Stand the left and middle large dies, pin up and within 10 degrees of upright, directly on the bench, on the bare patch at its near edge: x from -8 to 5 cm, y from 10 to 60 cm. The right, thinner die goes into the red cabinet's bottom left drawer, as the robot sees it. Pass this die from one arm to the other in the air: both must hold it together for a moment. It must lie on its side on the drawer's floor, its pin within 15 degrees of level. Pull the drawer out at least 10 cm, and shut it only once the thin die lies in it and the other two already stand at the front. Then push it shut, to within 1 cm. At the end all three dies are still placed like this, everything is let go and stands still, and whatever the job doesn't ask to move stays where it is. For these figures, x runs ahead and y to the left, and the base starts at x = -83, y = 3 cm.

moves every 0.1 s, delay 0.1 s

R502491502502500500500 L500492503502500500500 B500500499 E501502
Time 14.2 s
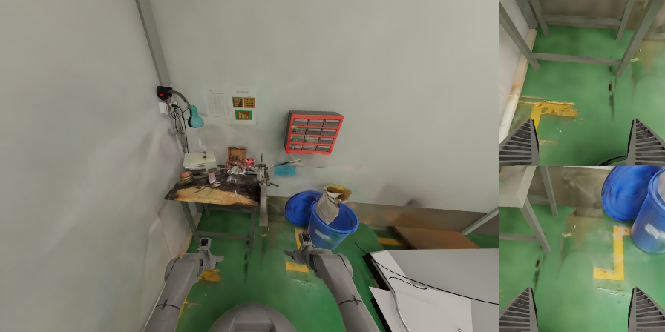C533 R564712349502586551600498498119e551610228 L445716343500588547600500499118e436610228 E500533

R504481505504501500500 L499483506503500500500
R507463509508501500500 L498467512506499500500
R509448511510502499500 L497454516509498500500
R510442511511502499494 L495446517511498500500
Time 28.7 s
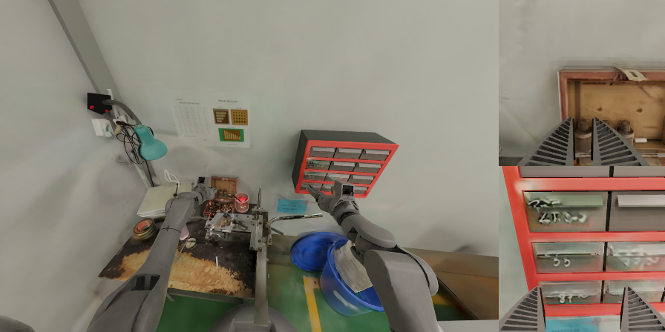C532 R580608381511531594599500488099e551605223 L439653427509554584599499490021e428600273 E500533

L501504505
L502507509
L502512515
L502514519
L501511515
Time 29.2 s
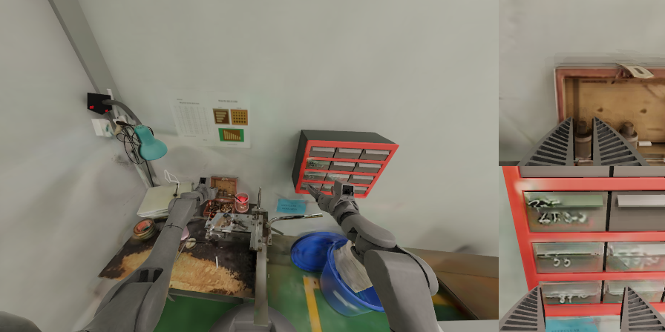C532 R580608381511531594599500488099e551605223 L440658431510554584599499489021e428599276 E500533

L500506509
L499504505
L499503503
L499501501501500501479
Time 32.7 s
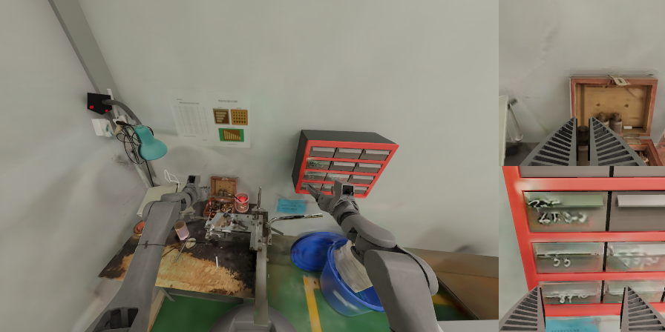C532 R580608381511531594599500488099e551605223 L436639411510553584599499489013e425603258 E500533

L498500499
L498499500
L498499500
L498499500
L498499500
L498499500
L498499500
L498499500
hold
L497500490501499500490
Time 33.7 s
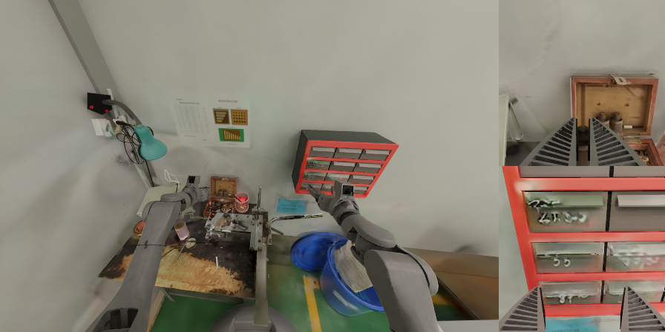C532 R580608381511531594599500488099e551605223 L436639411510553584599499489013e425604255 E500533

L495500481502498500490
L492503461503497500490
L489503446504496500490
L488507437504496500490
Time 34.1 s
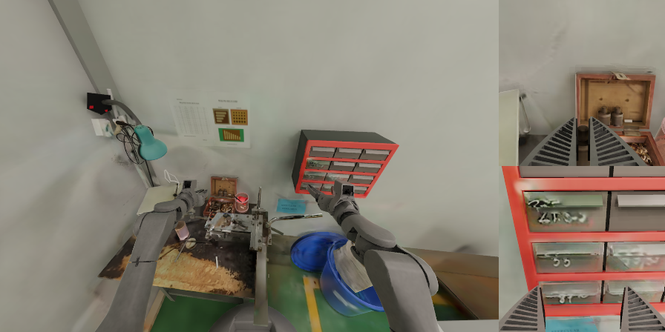C532 R580608381511531594599500488099e551605223 L432638398507549587600499493013e426604241 E500533

L488508435504495500490
L487508434504495500490
L487508434505495500490
L487512435505496500490
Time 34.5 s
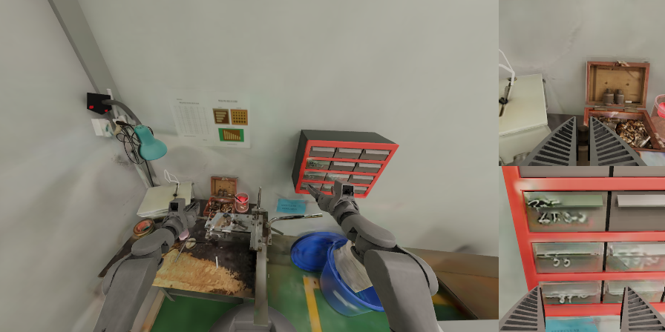C532 R580608381511531594599500488099e551605223 L427639373501542591600500499013e431600213 E500533

L487516436505497500490
L488524439507498500490
L489531441507499500490
L489538443508500500490
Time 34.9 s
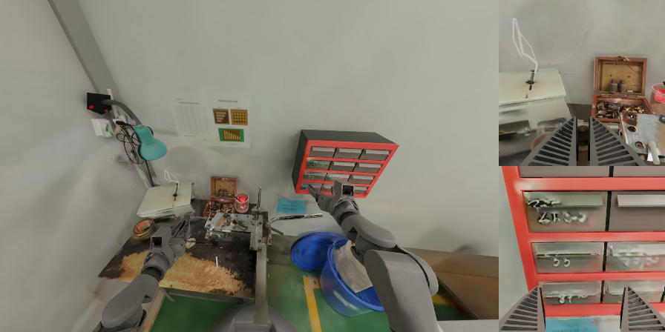C532 R580608381511531594599500488099e551605223 L423646350499531595600500501013e436590193 E500533

L489541446509500500490
L490541451509500500490
L491538457509501500490
L494536475506501500490
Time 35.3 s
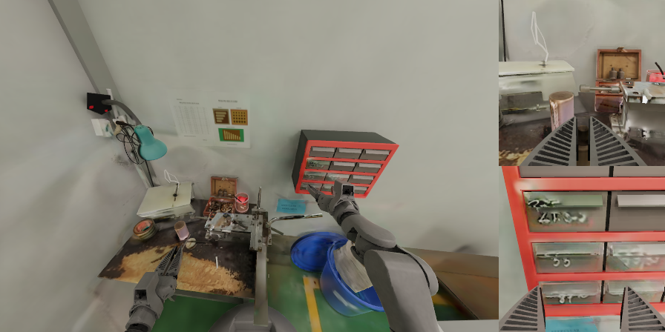C532 R580608381511531594599500488099e551605223 L419662329500519598600499500013e437589192 E500533

L497535490503500501490
L499525499
L499516502
L499509503
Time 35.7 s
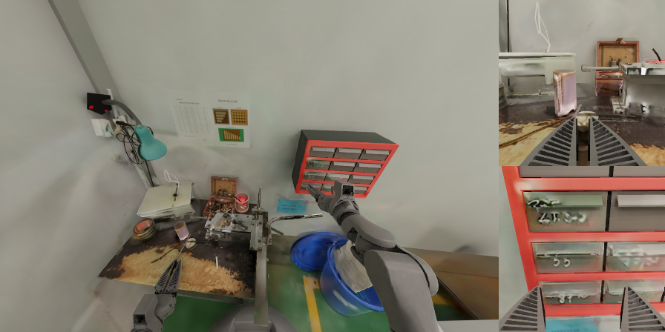C532 R580608381511531594599500488099e551605223 L418674326500517599600500500013e435595200 E500533

L499507502
L499503501
hold
hold
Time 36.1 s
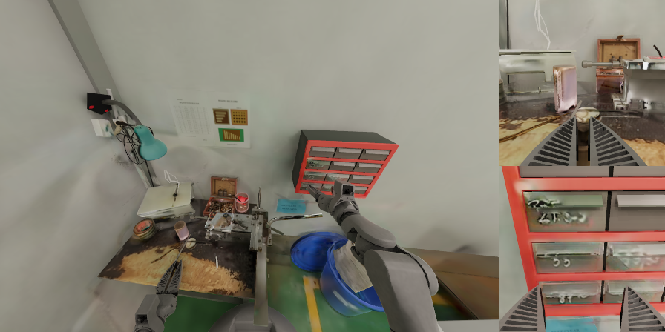C532 R580608381511531594599500488099e551605223 L418675327500516599600500500013e435597203 E500533

hold
L500500499500500500514
L500499499500500500512
L500499500500500500510
hold
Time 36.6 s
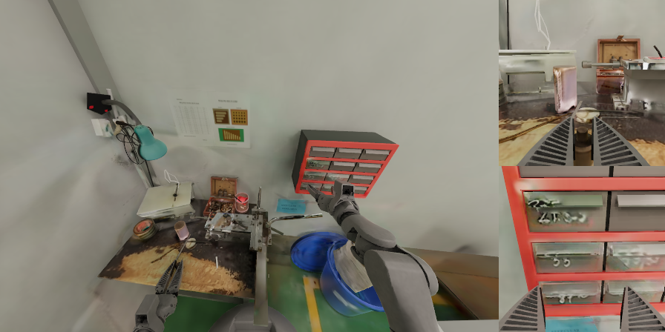C532 R580608381511531594599500488099e551605223 L418675327500516599600500500022e435597203 E500533

hold
hold
L500495499
L500488499
L502476505498500500500
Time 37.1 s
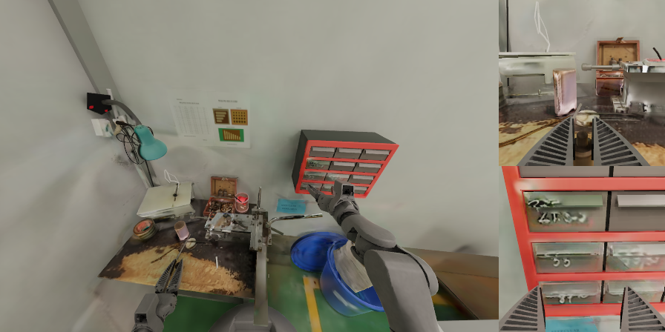C532 R580608381511531594599500488099e551605223 L418672327500516599600500500022e435595200 E500533

L505467512497499500500
L514465527493499500500
L518466540490499499500
L518466548490500500500
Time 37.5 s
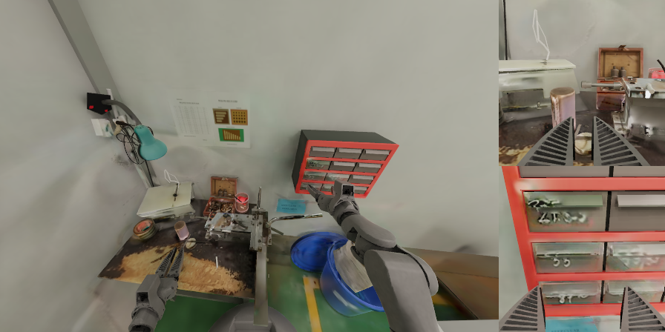C532 R580608381511531594599500488099e551605223 L421658339498524597600499502022e437590193 E500533

L518470550490500500500
L518477554491501500500
L518480558492502501500
L518486562493503501500
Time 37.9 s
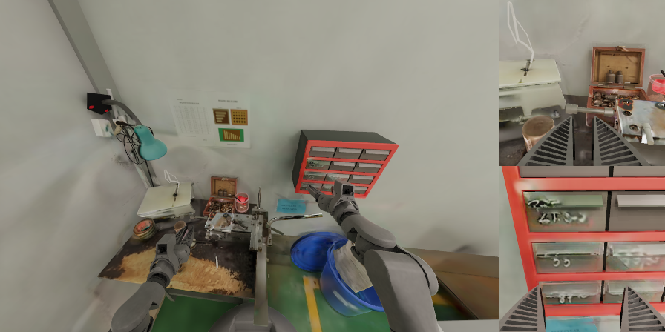C532 R580608381511531594599500488099e551605223 L428649359500538593600498501022e437595200 E500533

L518491565495503501500
L517493567495504502500
L517496567494504502500
L517495568495504501500
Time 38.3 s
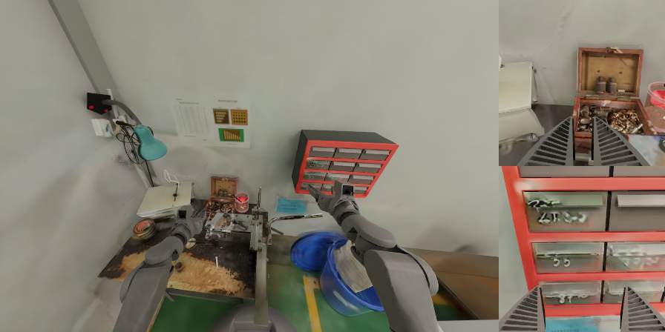C532 R580608381511531594599500488099e551605223 L436648385505546589600499495022e434604225 E500533

L517494568495504501500
L515496563496503501500
L514498559496503501500
L512506552497502501500
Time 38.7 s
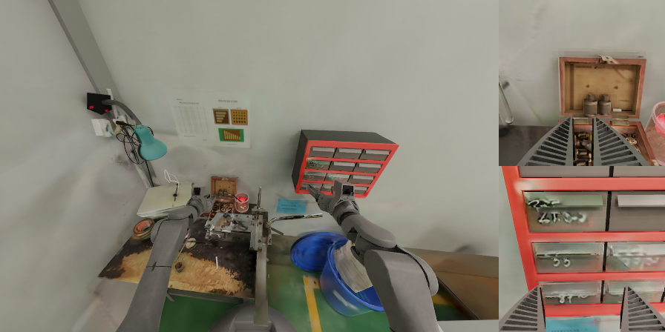C532 R580608381511531594599500488099e551605223 L444649409509553585600498490022e432606253 E500533

L511509548
L509509537
L507507529
L503504516
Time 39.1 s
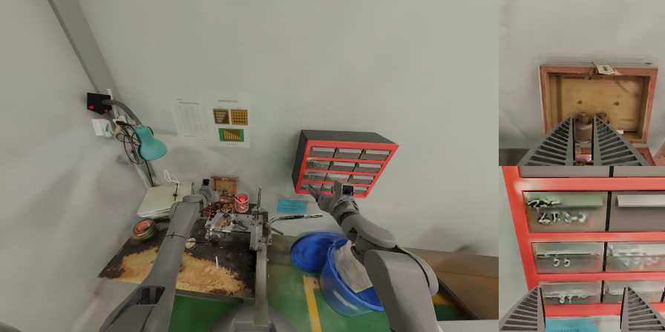C532 R580608381511531594599500488099e551605223 L447653424510554584599498490022e433603268 E500533

L500500506
hold
hold
hold
L499504505
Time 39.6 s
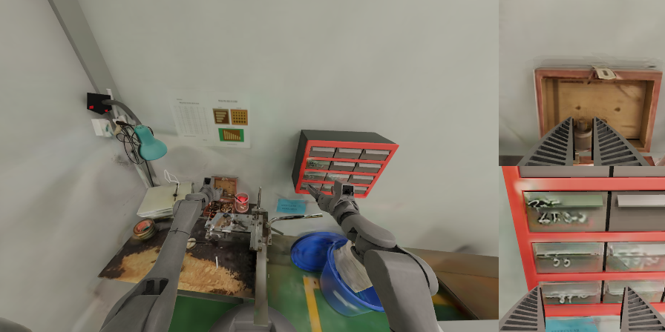C532 R580608381511531594599500488099e551605223 L448653425510553584599498490022e433602271 E500533

L501508510
L502512516
L502515520
L501511516
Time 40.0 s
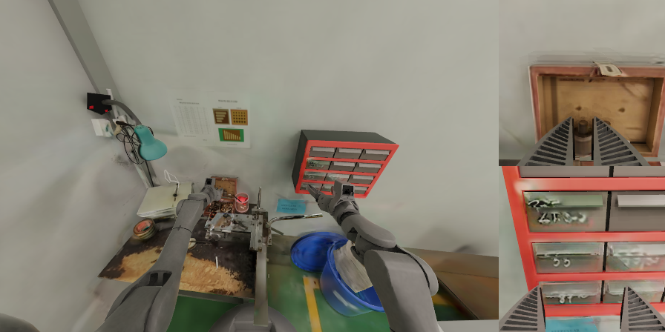C532 R580608381511531594599500488099e551605223 L448659431510554584599498490022e434601275 E500533

L501506510
L501504505
L501503502
L500502501500500501478
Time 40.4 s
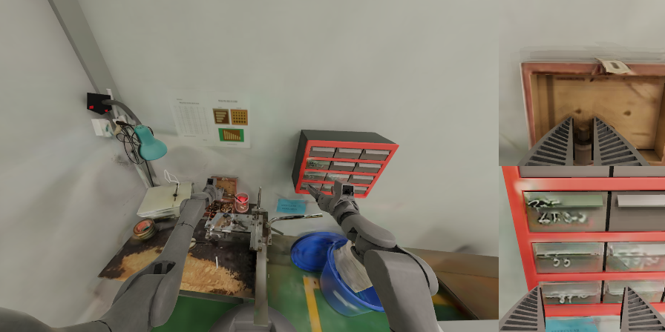C532 R580608381511531594599500488099e551605223 L448661433510553584599498490022e434599279 E500533

L500501501500500501478
L499500501500500501488
L499500500500500501488
L499500500500500501488
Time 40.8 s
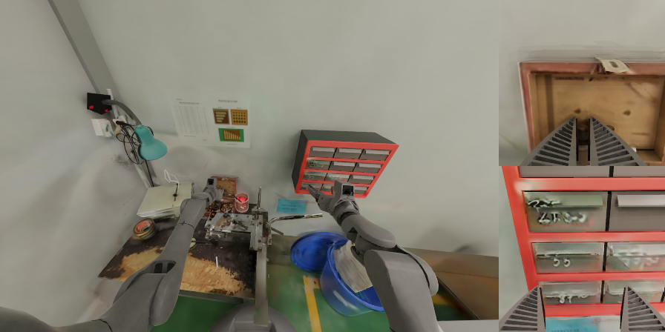C532 R580608381511531594599500488099e551605223 L449661433509553584599499490013e434599279 E500533

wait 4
L499498499
L499495498
L499486492
L498479486
L498474478
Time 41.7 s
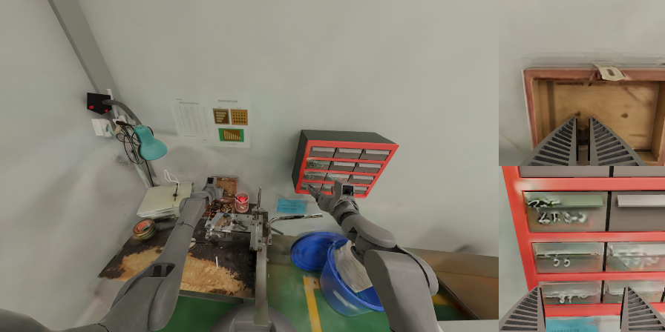C532 R580608381511531594599500488099e551605223 L448655431509553584599500490013e434601275 E500533

L497472472
L496472464
L496473458
L497479462
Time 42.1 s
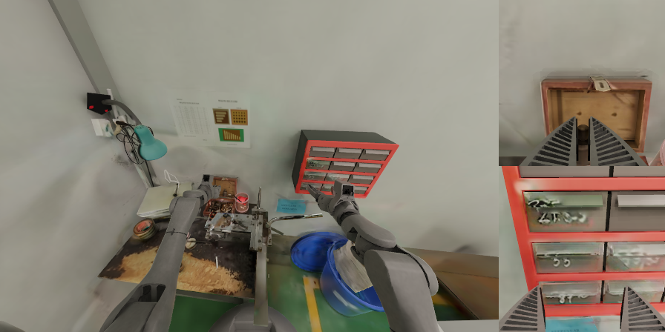C532 R580608381511531594599500488099e551605223 L447643418509553584599500490013e433604266 E500533

L498484468
L499492482
L500498493
hold
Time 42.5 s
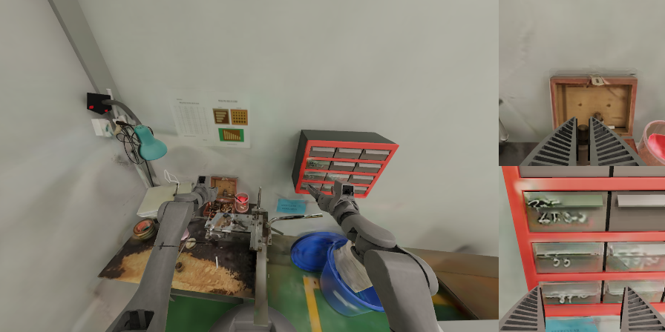C533 R584611379512531594599500488099e555607221 L451641408509554584599500490013e436608256 E500533

hold
hold
L500500490501500499490
L500500480502499499490
L499502461504497499490
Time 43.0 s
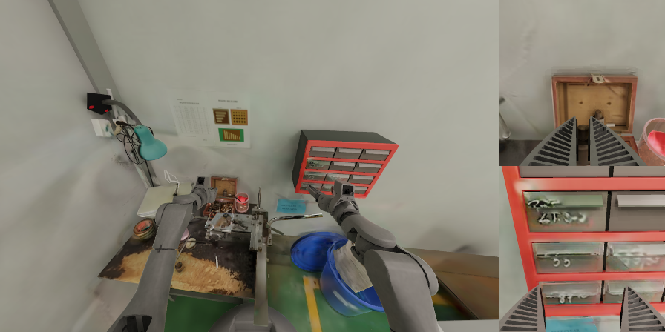C533 R584611379512531594599500488099e555607221 L450641404508553585600500490013e437608249 E500533

L497503445505496499490
L495506435504496499490
L494507433504495500490
L494507434505495500490
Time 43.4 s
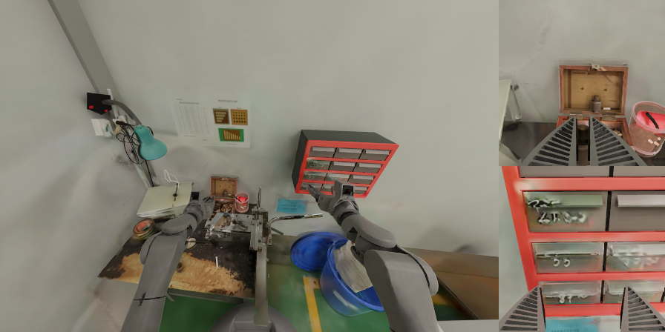C533 R584611379512531594599500488099e555607221 L448641381504545589600500496013e440607223 E500533

L496508433505496500490
L496512434505497500490
L496516436505497500490
L495525438506498499490
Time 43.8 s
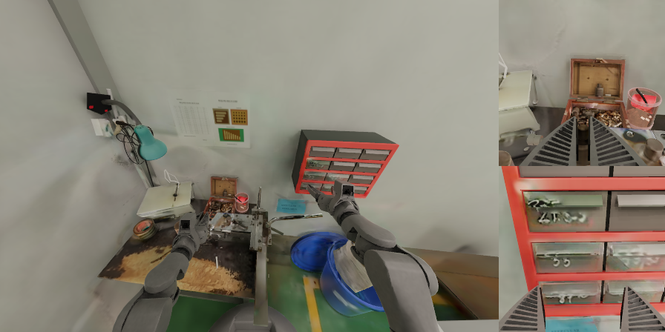C533 R584611379512531594599500488099e555607220 L447643357499537593600500501013e443597196 E500533

L497531440507499499490
L496538443508500500490
L496540447510501500490
L496540452510501500490
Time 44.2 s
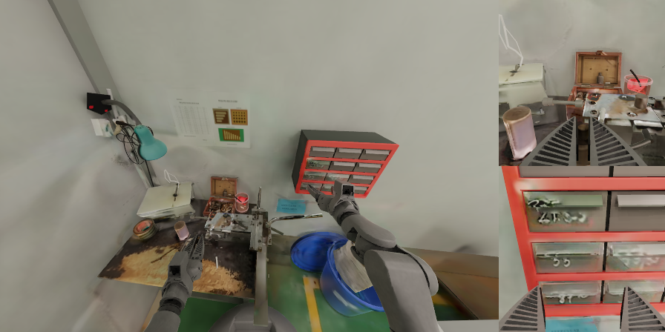C533 R584611379512531594599500488099e555607220 L445657334500525597600500500013e443589186 E500533

L496538457509501500490
L497535475506501499490
L497534490503500499490
L498524500
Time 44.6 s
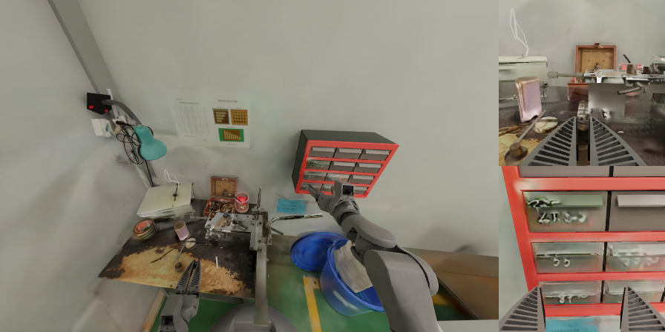C533 R584611379512531594599500488099e555607220 L445673321501517599600499499013e441594192 E500533

L498516502
L498509503
L498506502
L498502501
